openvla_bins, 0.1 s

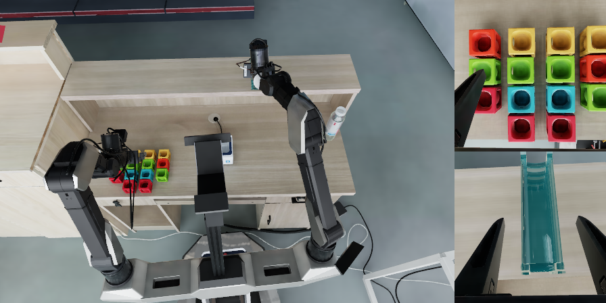R 111 -320 1042, 2 -51 86, 100 1 -1, 63. L -380 8 1102, 1 -18 98, 100 -1 -1, 105. Camera 1108, -2 -50 -87

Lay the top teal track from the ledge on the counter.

128 128 132 128 128 128 149 128 128 128 128 128 128 255
